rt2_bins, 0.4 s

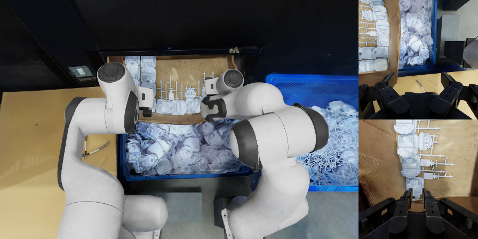R 554 -137 522, 31 0 -95, 95 6 31, 20. L 327 220 756, -1 -1 -100, -100 -1 1, 85. Camera 3 51 1622, 35 1 -94, 0 -100 -1

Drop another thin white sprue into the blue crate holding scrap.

0 183 127 90 133 109 118 197 128 128 128 128 128 128 0
